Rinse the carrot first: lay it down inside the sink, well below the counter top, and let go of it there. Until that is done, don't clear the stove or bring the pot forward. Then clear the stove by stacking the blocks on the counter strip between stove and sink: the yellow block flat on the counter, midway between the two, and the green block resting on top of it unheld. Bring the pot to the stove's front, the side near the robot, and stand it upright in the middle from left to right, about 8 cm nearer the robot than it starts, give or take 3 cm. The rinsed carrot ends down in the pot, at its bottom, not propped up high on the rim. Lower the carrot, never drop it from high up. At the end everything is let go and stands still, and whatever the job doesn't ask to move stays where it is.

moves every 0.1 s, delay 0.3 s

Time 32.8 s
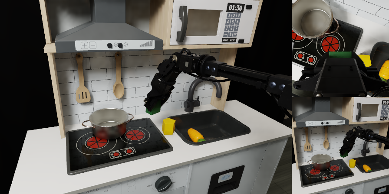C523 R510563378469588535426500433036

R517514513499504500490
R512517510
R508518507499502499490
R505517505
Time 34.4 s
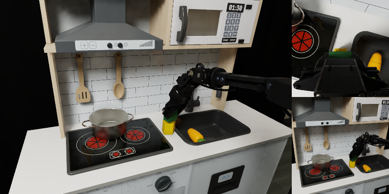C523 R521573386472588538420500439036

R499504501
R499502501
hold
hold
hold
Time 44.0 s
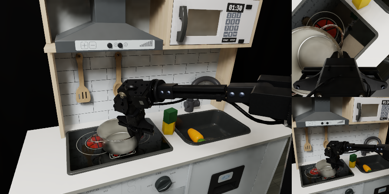C523 R497578361514593535409498542008

R501506499
R502505500
R501504500
R501503499
R502503500
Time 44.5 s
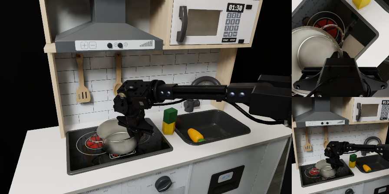C523 R497579361513593535409497542008

R501503500
R500502500
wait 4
R500501500500500500517
R500501500500500500517
R499499500500500500513
R497490502502500503500
R498491502502500503500
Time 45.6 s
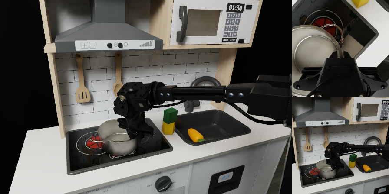C523 R498583360517593532409502542022

R498493501
R499495501
R498481498
R496466494
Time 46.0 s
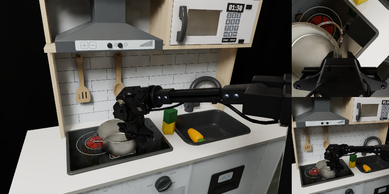C523 R498583361517593533409502542024

R501464496500498501500
R507471499499496502500
R518480503499495501500
R526483505499495501500
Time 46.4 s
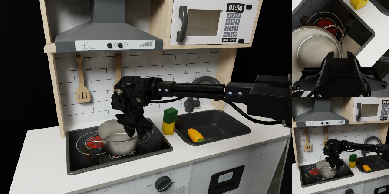C523 R497573360516592535408501540024

R533490508498495501505
R535497509498493501505
R534503510498492502510
R534507510498492502507
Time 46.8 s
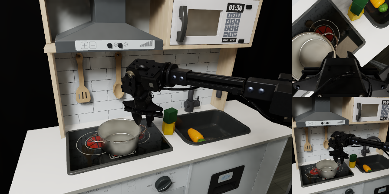C523 R505566362513593535405502530026

R533510511498492502511
R532512511498492502508
R532514512498492501511
R532516512498492501508
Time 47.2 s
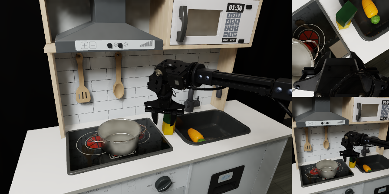C523 R518569366508594534401503515038

R530518513498492501510
R529520515498491501506
R528520517497492501500
R527520518497493501500
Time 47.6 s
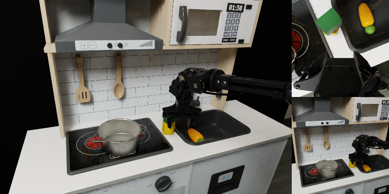C523 R529575371502595532400503498051

R525520521497493501500
R523521523496493501500
R521521523496494501500
R518519522497496501500
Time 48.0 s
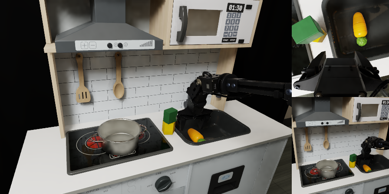C523 R538580378496595531402502482054

R514516516498498501500
R511514513498499501500
R509511512498499501500
R507510510499499501500
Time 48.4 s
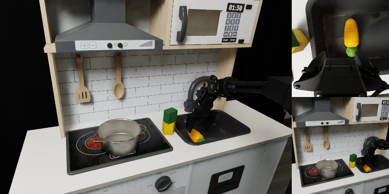C523 R545586386494596528404501473054

R506510508499499501500
R504508506
R504507506
R503507506499500501500
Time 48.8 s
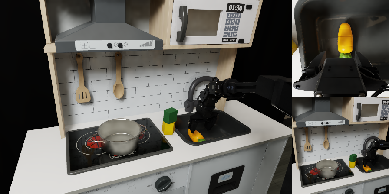C523 R548588390493596527405501470054

R504507507
R504507506499500501500
R503505504
R502504502
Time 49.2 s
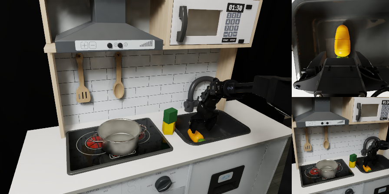C523 R549590392493596527405501469054

R501503501
R500504501
R500504501
R500503501
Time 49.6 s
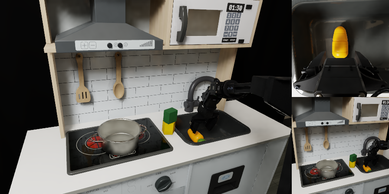C523 R550590393492596526405501468054

hold
hold
hold
hold
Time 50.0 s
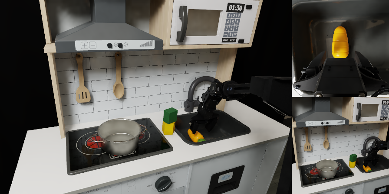C523 R550591393492596526405500469054

R497511500
R494522501
R495524501
R497523500
R496517500
R496515499
R497510498498499500472
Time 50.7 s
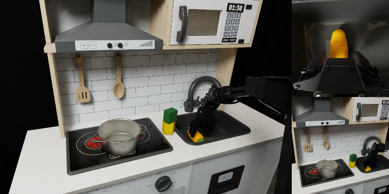C523 R550598395492596528405501470054

R498505498499499500472
R498502498499499500483
R498502498499499500491
R499501497499499500491
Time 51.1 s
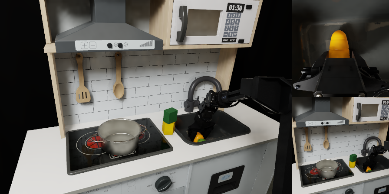C523 R549601396492596527405500470036

R498501497499499500491
R498482498
R498463498
R495449494
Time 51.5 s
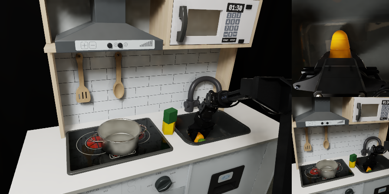C523 R549601396492596528405501469036

R492436494504501500490
R494456495504500500490
R498480499504500499490
R501494500
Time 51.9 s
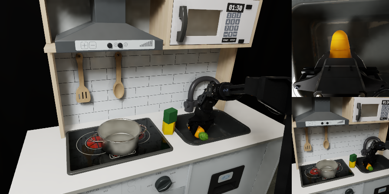C523 R547588393490597523405498469036

R501494500
R502495500
R502495500
R501495500
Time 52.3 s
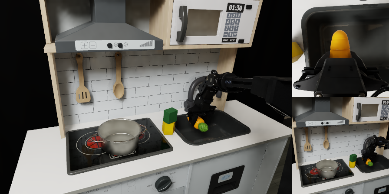C523 R546584393491596525405499468035

R501496500
R500498500
hold
hold
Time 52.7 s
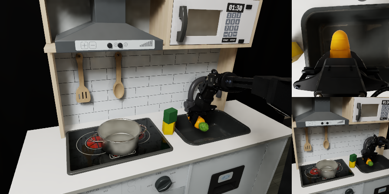C523 R546583393491596526405500469035

hold
R495490495
R491480490
R483467484
R479460480
R474460480
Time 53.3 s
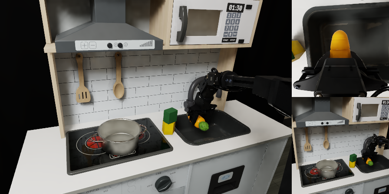C523 R545579391492597525405500469035

R471462480
R470472482
R471479484
R470488487
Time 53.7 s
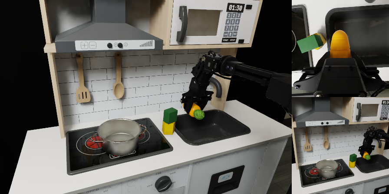C523 R535565382492597525405500470035

R467495489
R466499490
R465502490
R465505491
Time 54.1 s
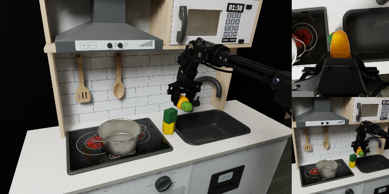C523 R524558377491596527405500470035

R464509492
R464510492
R465510491
R465513491498498499490
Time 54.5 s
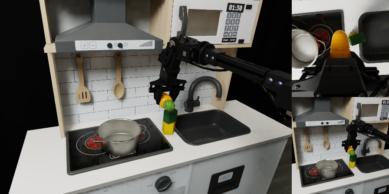C523 R511557373490595528405499470035

R465515492
R467518493
R467521493
R470527493
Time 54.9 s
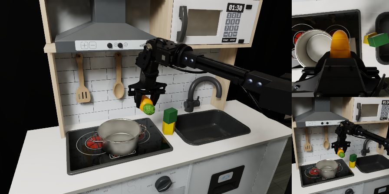C523 R498559370489596527405498469035

R473532493
R484524496
R493524497
R496528500
